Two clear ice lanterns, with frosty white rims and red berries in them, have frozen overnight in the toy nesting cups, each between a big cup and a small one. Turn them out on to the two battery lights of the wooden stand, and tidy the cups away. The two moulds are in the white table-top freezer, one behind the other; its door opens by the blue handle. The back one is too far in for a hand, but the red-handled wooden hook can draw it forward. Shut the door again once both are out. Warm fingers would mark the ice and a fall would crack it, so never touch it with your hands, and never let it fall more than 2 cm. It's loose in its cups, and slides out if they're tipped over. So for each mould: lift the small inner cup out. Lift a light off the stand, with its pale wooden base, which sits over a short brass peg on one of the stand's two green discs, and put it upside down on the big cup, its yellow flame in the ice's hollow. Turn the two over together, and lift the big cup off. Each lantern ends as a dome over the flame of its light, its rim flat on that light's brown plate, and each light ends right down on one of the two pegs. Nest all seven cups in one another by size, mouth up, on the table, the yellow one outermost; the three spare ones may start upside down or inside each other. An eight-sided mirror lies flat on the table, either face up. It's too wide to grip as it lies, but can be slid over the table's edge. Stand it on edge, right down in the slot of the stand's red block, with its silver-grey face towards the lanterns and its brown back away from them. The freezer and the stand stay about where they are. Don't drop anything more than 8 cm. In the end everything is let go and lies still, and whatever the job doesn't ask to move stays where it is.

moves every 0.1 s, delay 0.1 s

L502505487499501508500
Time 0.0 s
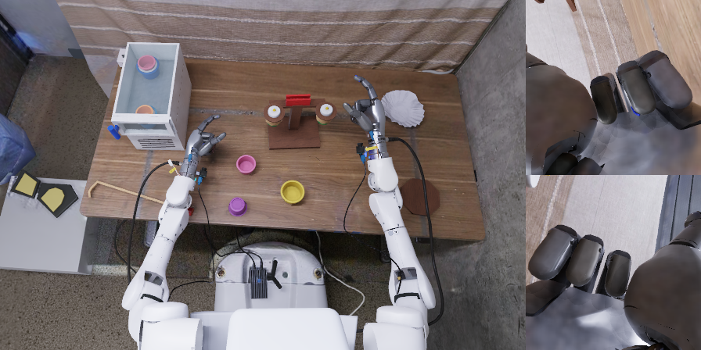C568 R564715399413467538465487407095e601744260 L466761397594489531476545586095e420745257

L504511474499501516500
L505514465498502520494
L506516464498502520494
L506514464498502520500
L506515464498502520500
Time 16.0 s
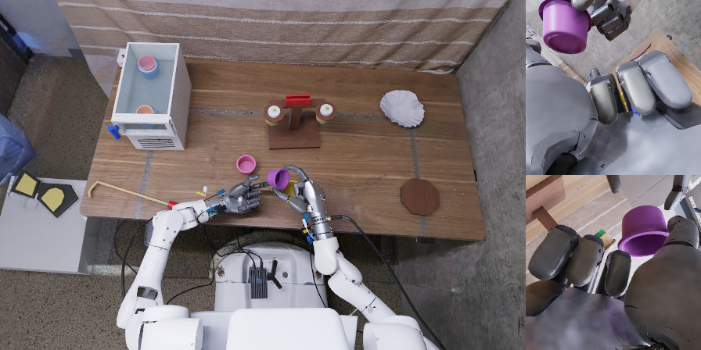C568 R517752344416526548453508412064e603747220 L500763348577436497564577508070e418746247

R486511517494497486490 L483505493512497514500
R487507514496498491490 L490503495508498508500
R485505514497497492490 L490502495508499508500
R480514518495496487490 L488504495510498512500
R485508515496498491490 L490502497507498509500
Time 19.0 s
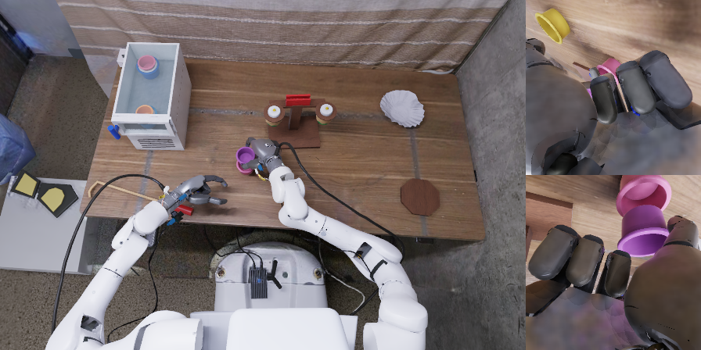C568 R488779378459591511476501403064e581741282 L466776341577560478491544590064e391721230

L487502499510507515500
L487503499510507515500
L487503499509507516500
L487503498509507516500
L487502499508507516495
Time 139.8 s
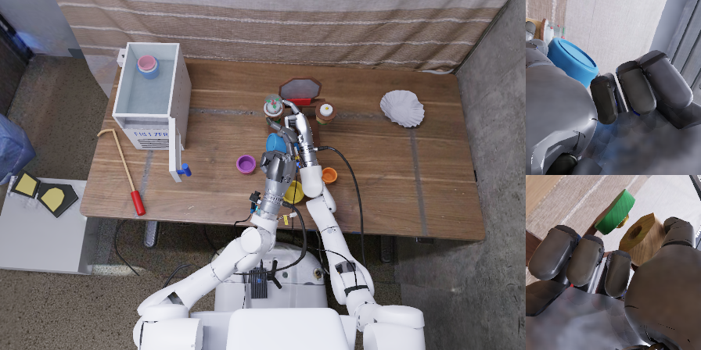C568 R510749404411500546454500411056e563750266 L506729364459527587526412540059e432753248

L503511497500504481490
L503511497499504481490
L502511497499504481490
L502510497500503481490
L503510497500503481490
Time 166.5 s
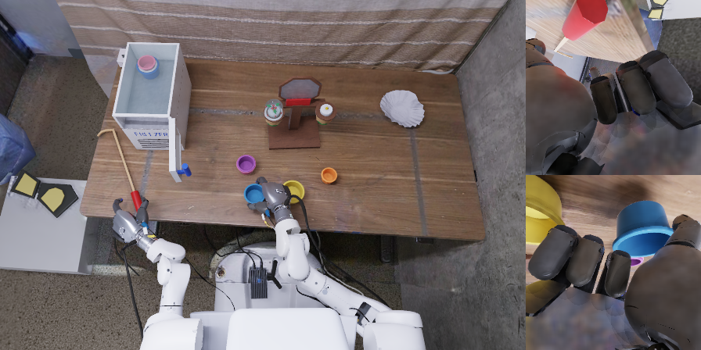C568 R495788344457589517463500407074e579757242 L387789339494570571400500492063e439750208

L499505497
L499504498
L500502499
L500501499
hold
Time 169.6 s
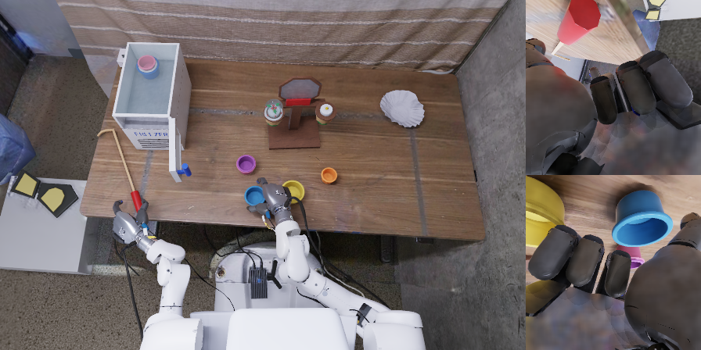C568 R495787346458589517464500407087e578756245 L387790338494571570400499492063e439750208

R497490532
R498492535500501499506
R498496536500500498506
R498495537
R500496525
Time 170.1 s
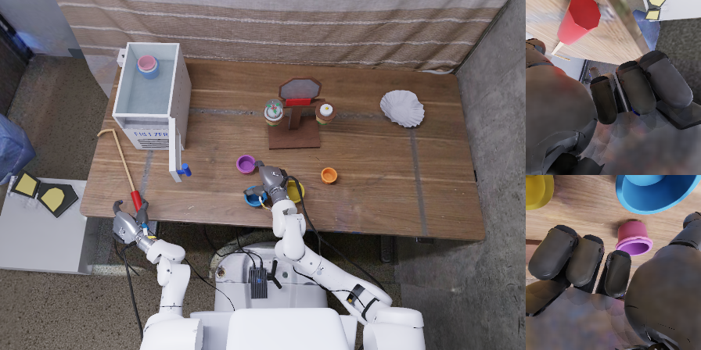C568 R493785360459590516464500407092e575755255 L387790338494571570400499492063e439750208

R500497521
R499497520499501500500
R500496520
R500496518
R500498514
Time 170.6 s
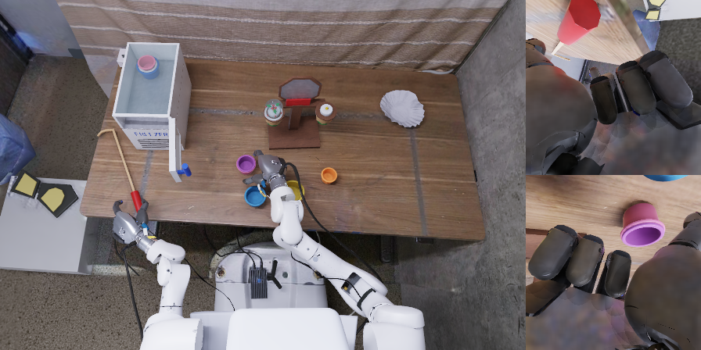C568 R493784368459590515463499407092e572753262 L387790338494571570400499492063e439750208

R500497512
R501497511
R501497511500500499500
R500497511
R499497509e494499504
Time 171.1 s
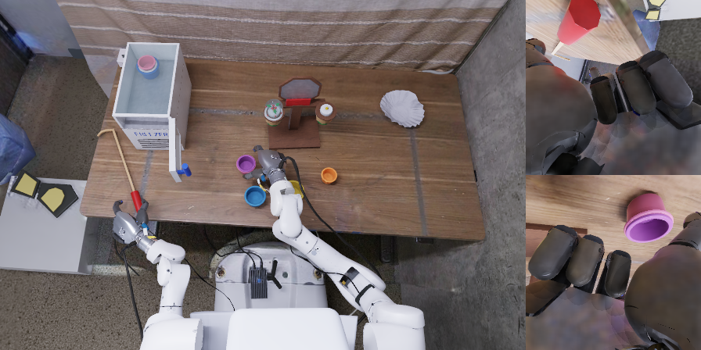C568 R492784373460591515463500407092e570752265 L387790338494571570400499492063e439750208

R500498506
R502500503
R502501501
hold
hold
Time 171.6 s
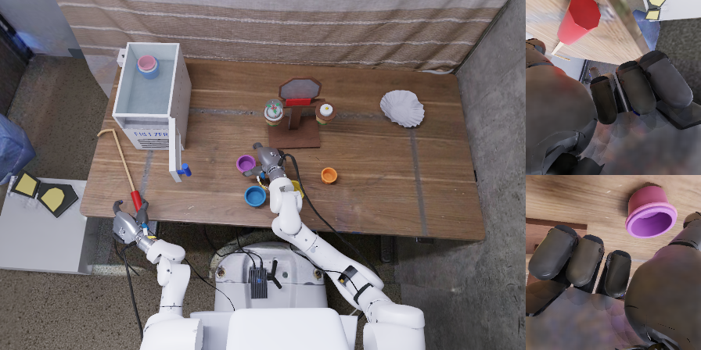C568 R492783374460591516463500407092e569751265 L387790338494571570400499492063e439750208

hold
R494507503
R489513504
R488515504500501499500
R492510503
R495508501
R498508502
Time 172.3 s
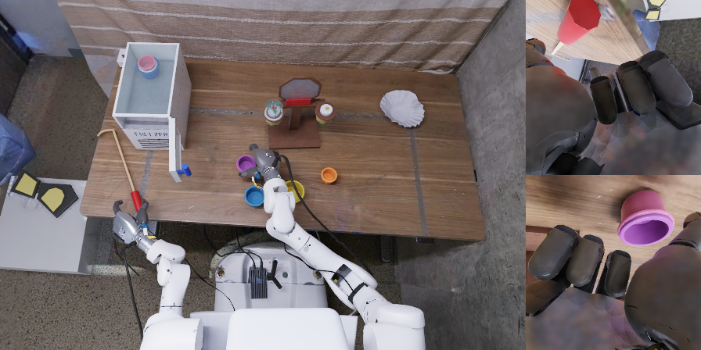C568 R488789375461591516462500407092e565751265 L387790338494571570400499492063e439750208

R498509501
R499506500
R500505500
R500506501
R500508500
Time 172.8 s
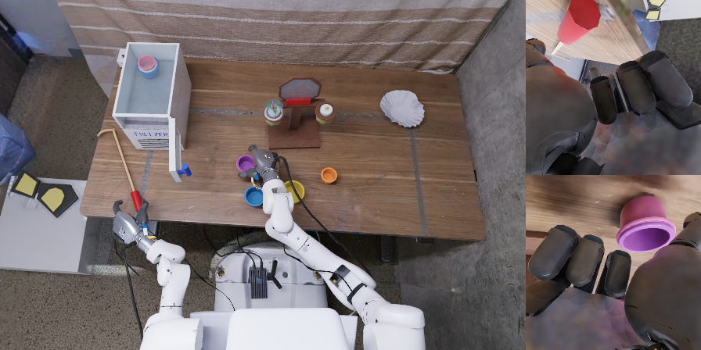C568 R488792376461591516462500407092e564751265 L387790338494571570400499492063e439750208

R500508500
R500504500
hold
R500500501500500500460
R500500500500500500460
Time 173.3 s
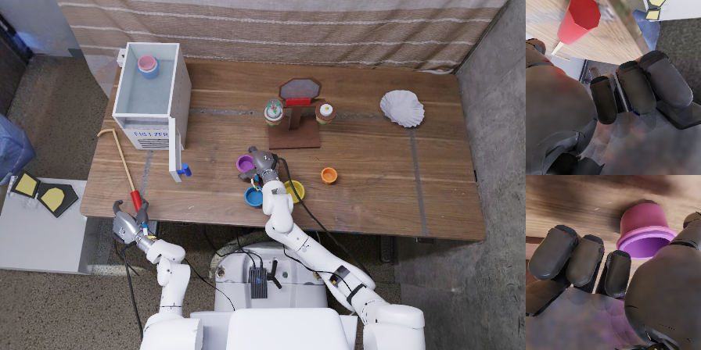C568 R488794376461591516462500407071e564752265 L387790338494571570400499492063e439750208

R500500500500500501484
R500499501500500501486
R500500500500500500486
R500500500500500500486
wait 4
R501487498
R501474496
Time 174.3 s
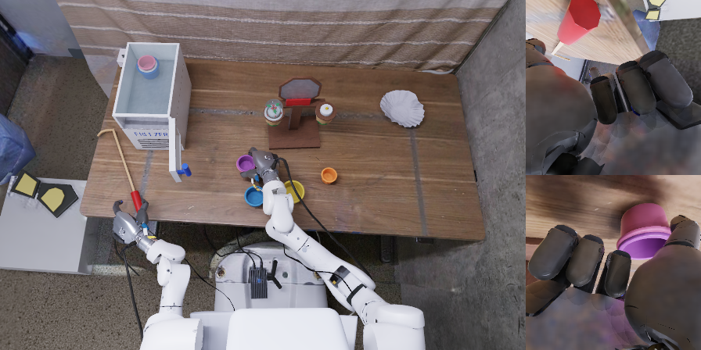C568 R488793375461591515462499407069e565752264 L387790338494571570400499492063e439750208

R505465480
R508465463
R507476456
R504484459
R504489465
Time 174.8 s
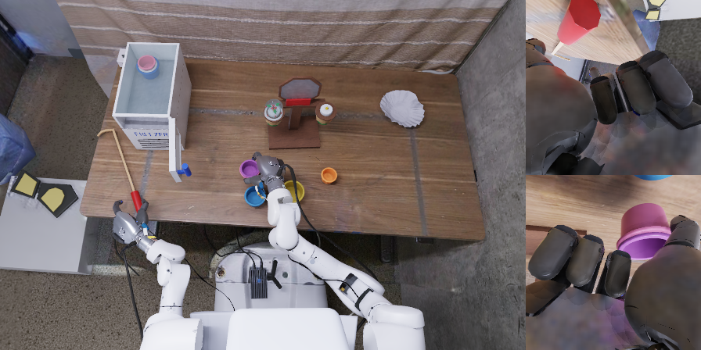C568 R493779359461591516462500408069e572754259 L387790338494571570400499492063e439750208

R502493476
R502498480
R505500481e504505480
R504501481e503505478
R504502484
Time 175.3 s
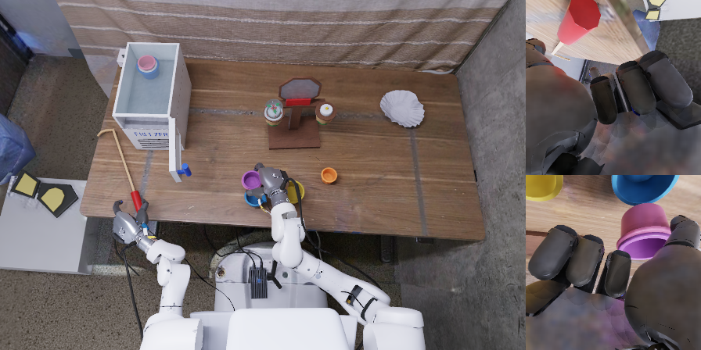C568 R494777350461591516462500407069e575755252 L387790338494571570400499492063e439750208

R503500489
R504500491
R503500491
R502501491
R502501491e500502487
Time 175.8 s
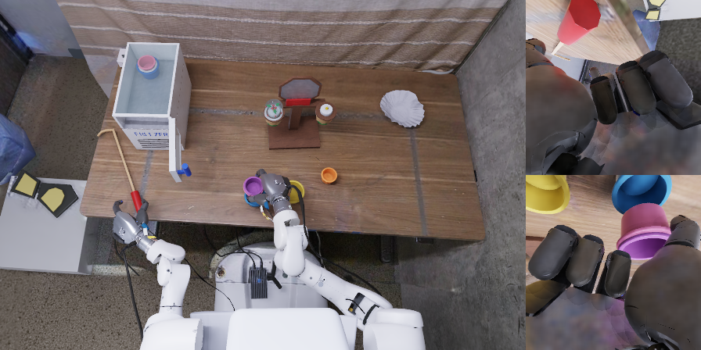C568 R495777346461590516462500407069e576756248 L387790338494571570400499492063e439750208

R502501491e500502486
R501501495
hold
hold
hold
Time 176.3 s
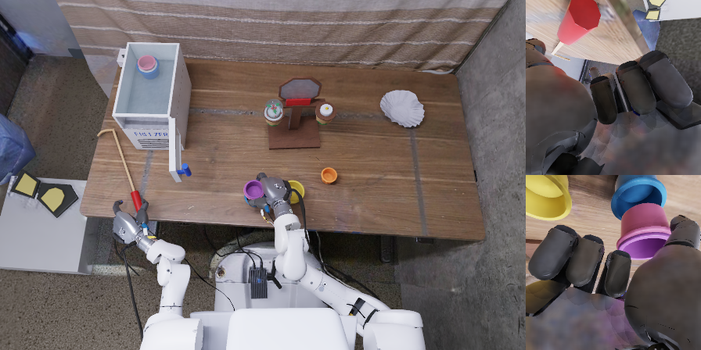C568 R496778344460590516463500407069e576757245 L387790338494571570400499492063e439750208

R501507502
R502515503501499499490
R503519502
R503518501
R502510500
R502509500
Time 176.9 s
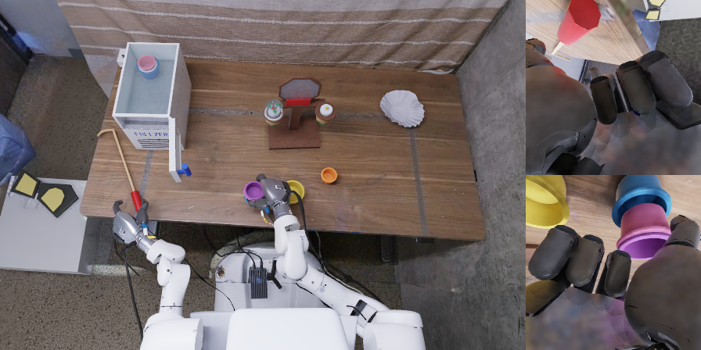C568 R496784345461591516463501407069e577757243 L387790338494571570400499492063e439750208

R502509501
R502512500
R502511498
R502509498
R501507500
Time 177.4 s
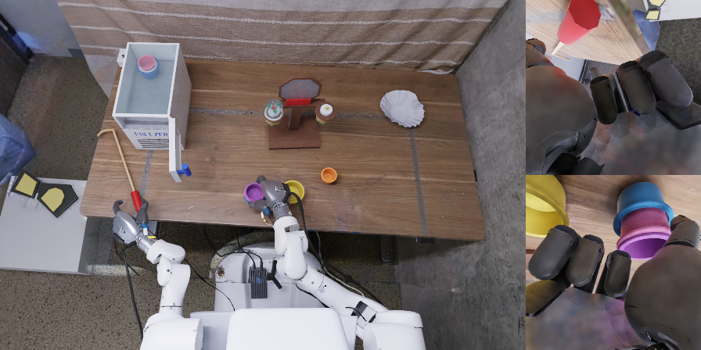C568 R496787345461590516463501407069e577757242 L387790338494571570400499492063e439750208

R502510500
R502509500
R502505500500501500520
R501503500500500500520
R501501500499500500511
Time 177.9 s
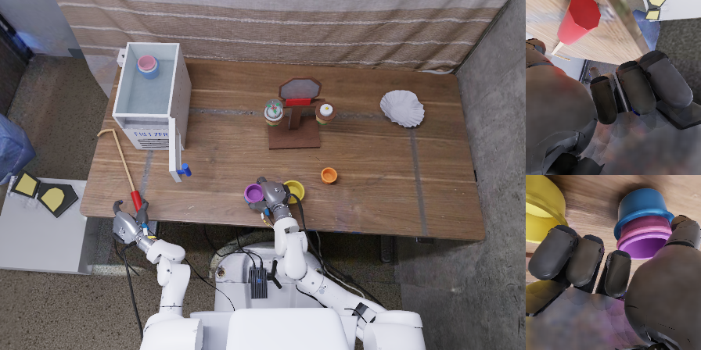C568 R496789345461590516463501407082e577757241 L387790338494571570400499492063e439750208

hold
hold
R501499502
hold
hold
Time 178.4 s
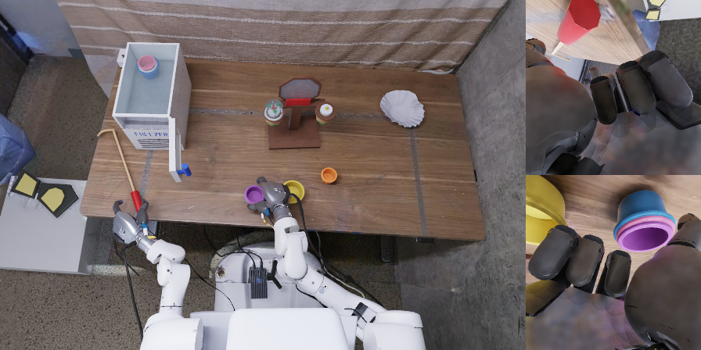C568 R496789345461591516463500407082e577757241 L387790338494571570400499492063e438750209

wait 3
L497506510497500499500
L495511517494501499500
L495510521495501499500
L496506516497501500500
L498508511
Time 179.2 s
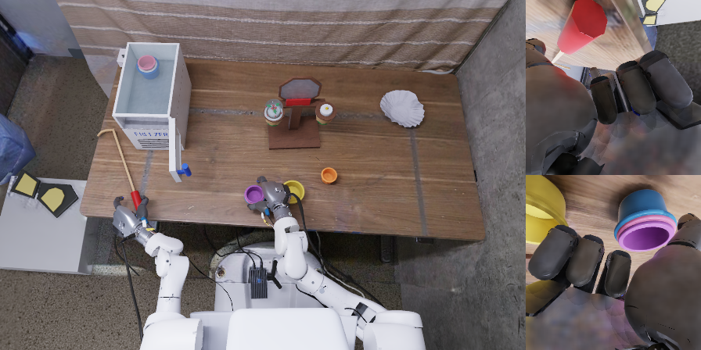C568 R496789345461591516463500407082e577757241 L386794344495576565400500493063e436751214

L498509507499500500500
L499510506
L499506505
L500506503
L500506502
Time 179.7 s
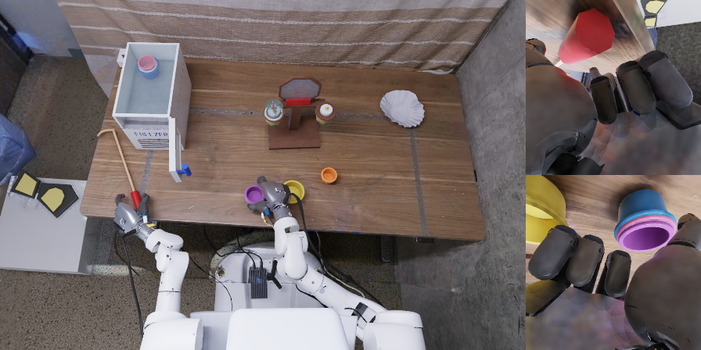C568 R496789345461591516463500407082e577757241 L385798347495576564400500493063e436752218

L500508502
L500508502
L501505501
L501502501
hold
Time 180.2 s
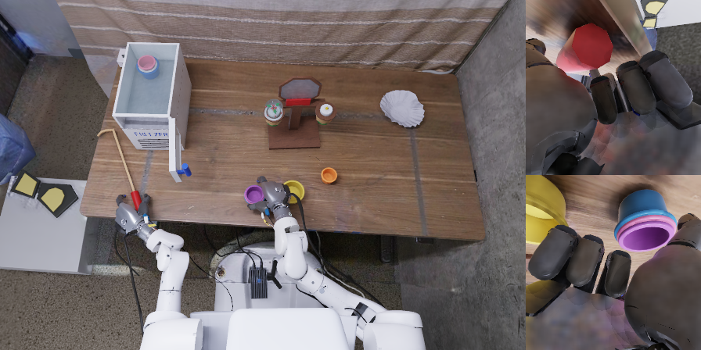C568 R496789345461591516463500407082e577757241 L385800347495576564400500493063e436752219

L500501501499500500493
L500501500499500500493
L500500501500500500487
L500500501500500500487
L500500500500500500487
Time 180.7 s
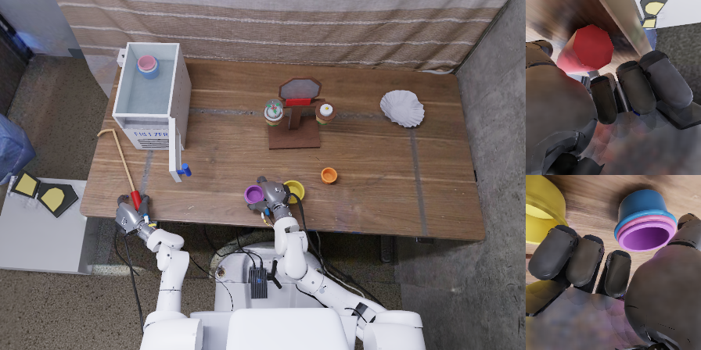C568 R496789345461591516463500407082e577757241 L385800347495577564400500493043e436752219

L500500499500500500487
L500501499500500500487
L500501499500500500487
L500500499500500500487
L500500499500500500493
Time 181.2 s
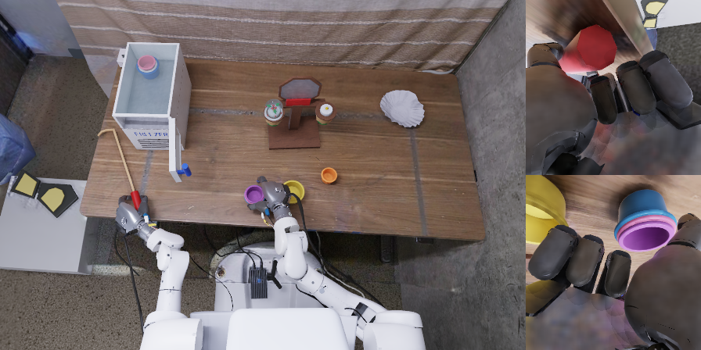C568 R496789345461591516463500407082e577757241 L385800347496577564400500493028e436752219

L500501499500500500493
L500501500500500500493
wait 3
R502487499 L500494499
R503474499 L501489497
R513471502502502503500 L504482488500501501490
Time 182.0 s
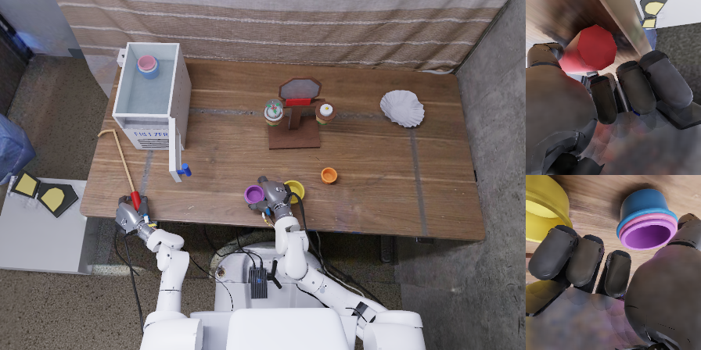C568 R498784345461591516462500407082e579757241 L386799346496577564400500493028e436752216

R523477504503504505500 L505478481500502503490
R524487503502504503500 L504483482499502503490
R526490504502504504500 L504485481499503502490
R531491504503505505500 L505482478500503503490
R535490506503506504500 L504482477500502504490
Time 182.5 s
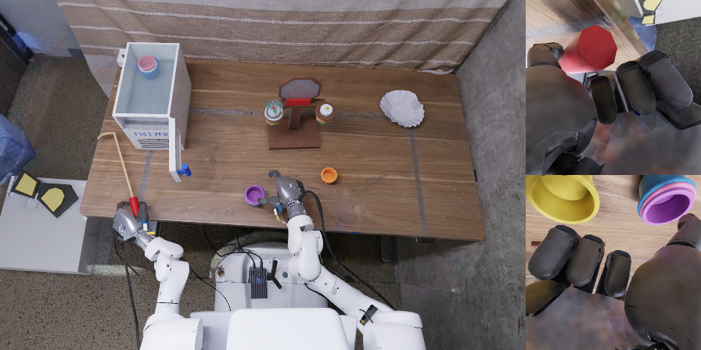C568 R511777347456587523455501411082e586755237 L388791336495578563400496497028e434748206

R534489505503505505500 L505483476499502503490
R535489506503505505500 L506482476499503503490
R536489506503506504500 L505482477499503503490
R535489506504506505500e510495477 L506483477499503503490
R536489506504506505500e509495475 L506481476499503504490
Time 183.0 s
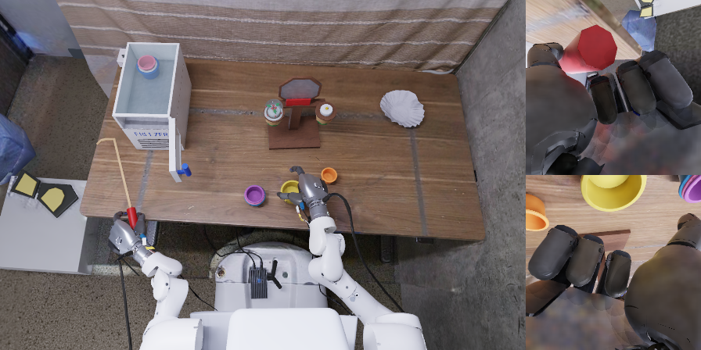C568 R527772350450581532447501415082e593753228 L390784324493579561400491501028e432740193

R537491505503506504500 L506482477499503504490
R536489506503506504500 L505481480499504505490
R537489506503506505500 L505480483499506507490
R536490506503506504500 L504480485500506508490
R537490506503506504500 L503483489500506507490
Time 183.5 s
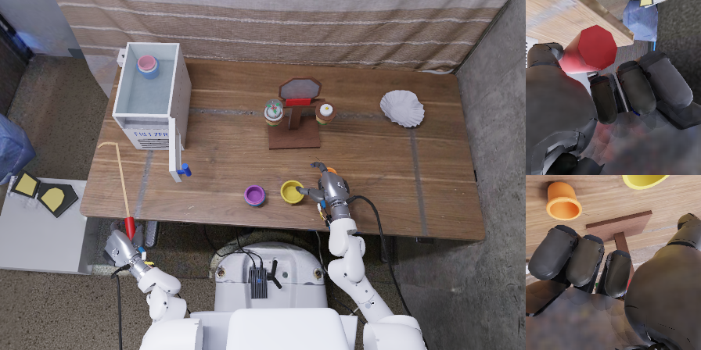C568 R542768353448575540440501420082e595751220 L392777315490579561402482508028e430732184

R536489506503506505500 L503485494499507507490
R536489506503506505500 L502485497499507508490
R522494503502504502500 L503484498499508509490
R510499500 L503483497499509510490
L503481497499509511490
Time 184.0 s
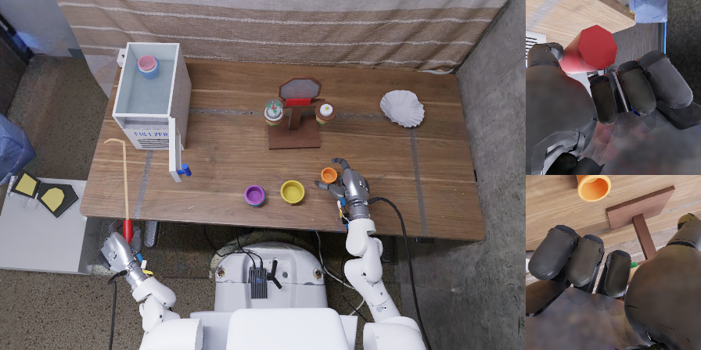C568 R554764355447571547434500424082e596749215 L393771313487579560407469520028e423723178

L502481497499509512490
L503481498499510511490
L503482497499510511490
L503482496499509511490e493479491
L503483497499509511490e495480492
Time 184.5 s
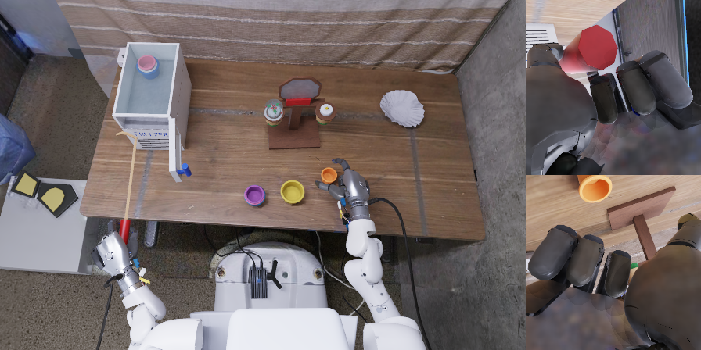C568 R554764354447571546434500424082e596749214 L394762311481576562419452534028e417712175

L501486496498508510490
L501488497498507509490
L502489498499506507490
L502492499500504504490
L501493500500504504490e503495496
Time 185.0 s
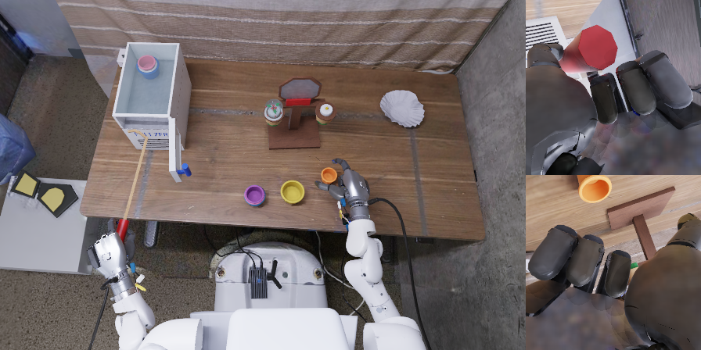C568 R554764354446571547435500424082e596749214 L394757309478575562430443543028e414704173

L502492500500504505490e503495496
L500492498500504505490
L501492498499504505490
L501493499499503504490
L502495501
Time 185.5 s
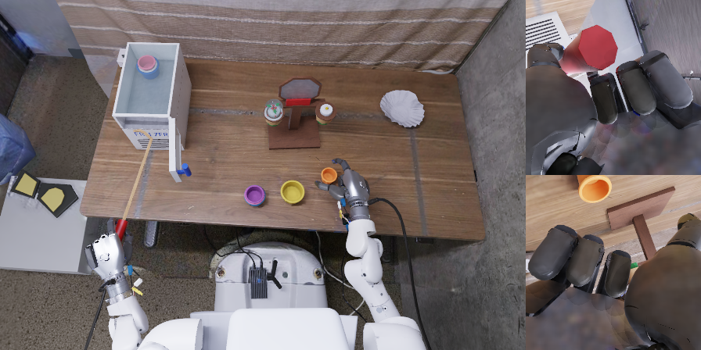C568 R554764354446571547435500424082e596749214 L394754308475574563437438547028e414701171

L503497502e503502499
L504497503e503503499
L502497502
L502497502
L502497502
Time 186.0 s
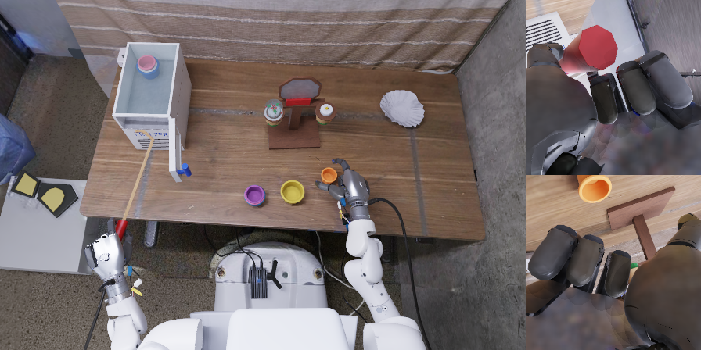C568 R554764354446571547435500424082e596749214 L394754308475574563438438548028e414701171

L501498502
hold
hold
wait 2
L503502511500501501490
L506503522
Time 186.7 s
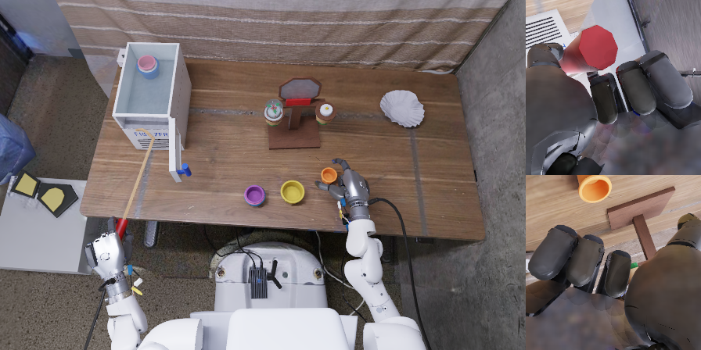C568 R554764354446571547435500424082e596749214 L395754310475573563438438548028e413703173

L508503529501502501490
L508503530501502502490
L506503532
L506503535500501501490
L504501538501502501490
